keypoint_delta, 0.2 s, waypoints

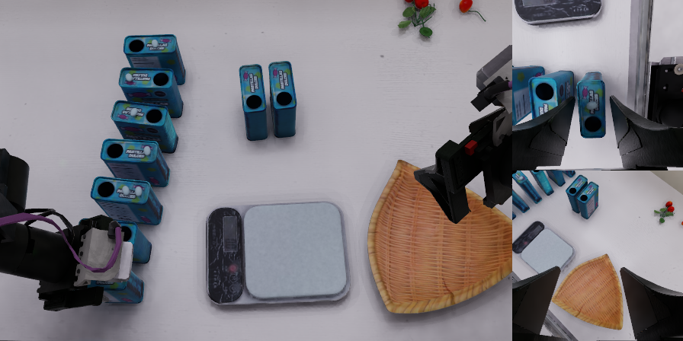R 191 602 276, -57 49 66, 76 1 65, 88. L -231 760 172, 64 77 -3, -4 0 -100, 53. Camera 855, -4 92 39, 100 4 0

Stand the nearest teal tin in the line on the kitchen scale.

R500500500500500500500500500 L500500500501500526499500474
